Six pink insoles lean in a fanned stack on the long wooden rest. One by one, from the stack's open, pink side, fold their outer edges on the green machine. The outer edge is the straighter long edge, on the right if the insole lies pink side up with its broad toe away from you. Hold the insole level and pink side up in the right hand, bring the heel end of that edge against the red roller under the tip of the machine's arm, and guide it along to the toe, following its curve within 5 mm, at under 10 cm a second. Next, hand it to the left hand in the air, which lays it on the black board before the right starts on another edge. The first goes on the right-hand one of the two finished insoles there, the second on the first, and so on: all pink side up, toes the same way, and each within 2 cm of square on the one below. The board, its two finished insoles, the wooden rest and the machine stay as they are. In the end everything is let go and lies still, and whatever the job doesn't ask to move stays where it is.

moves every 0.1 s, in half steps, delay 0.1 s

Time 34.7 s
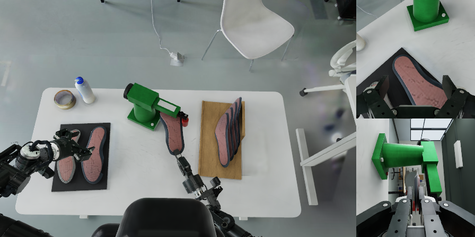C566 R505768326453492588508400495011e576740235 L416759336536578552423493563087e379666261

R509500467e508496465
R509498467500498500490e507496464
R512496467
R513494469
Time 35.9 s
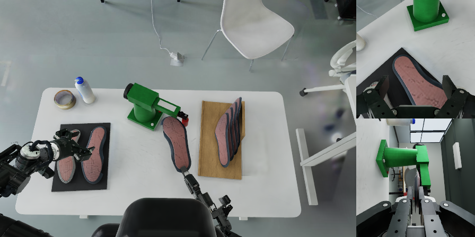C566 R512763309452492587509400496011e583735218 L416759336536578552423493563087e379666261

R525492477 L532496495506522501500
R525492477e511482466 L549496491506530501500
R526490479500498500490e508482465 L565494488506534501500
R528492480 L571492489506534501500
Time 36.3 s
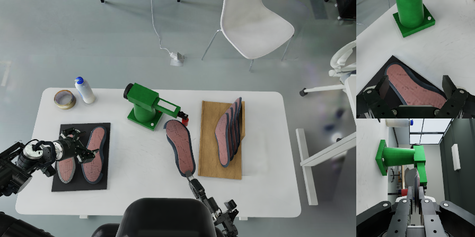C566 R516761304450492586509400495011e586732214 L422758335543576549432491573087e380666262

R520496486 L553492493504524499500
R518496488 L553492493504524499500
R523492487 L562492488506530501500
R520494489e501488476 L555492492506524501500
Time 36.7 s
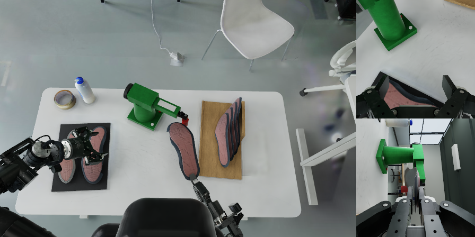C566 R520760300450492586509400496011e588728209 L434757333553575541451488586087e382666267

R521494491500498500490e497490474 L556492490504524499500
R524496491 L567492487504530499500
R518496493 L552492491504524499500
R520496496 L551494490507526499500
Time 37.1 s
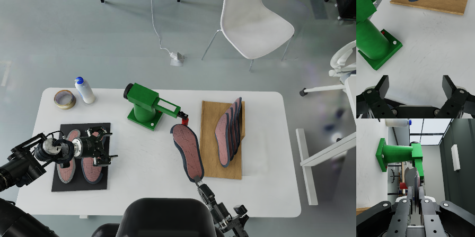C566 R524759298449492586509401496011e589726206 L446756330560573533467485593087e385667271

R526494494 L563494485507532499500
R520496496e495492481 L550494488504524499500
R512498490e488494476 L548494487506524498500
R507498484 L560492482509532498500
